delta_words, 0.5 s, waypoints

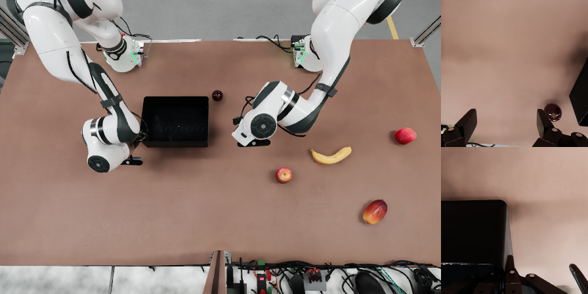R -380 957 403, 4 78 63, -100 3 3, 5. L 115 858 424, 1 87 49, -100 4 -4, 79. Camera 1043, -1 94 33, 100 1 0

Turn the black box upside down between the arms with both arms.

R right 166 near 20 tipaway 1 ccw 2 tipright 1 close 5 L right 23 down 13 near 54 tipaway 10 cw 1 tipleft 4 close 1
